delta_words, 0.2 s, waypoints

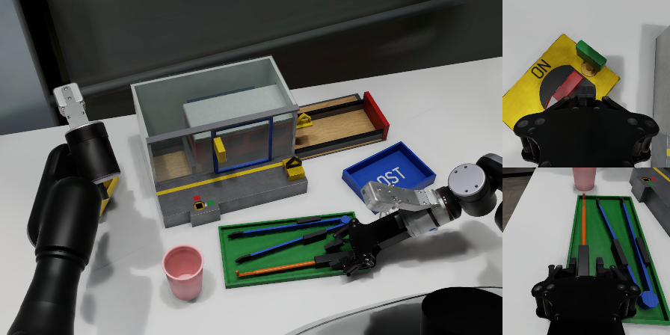R 146 929 587, -84 51 -15, -18 0 98, 27. L -290 886 729, -25 82 52, 91 0 43, 0. Camera 951, 0 76 65, 100 0 0

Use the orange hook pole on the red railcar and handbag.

R away 1 tipaway 0 close 1 L right 5 up 3 near 4 tipaway 0
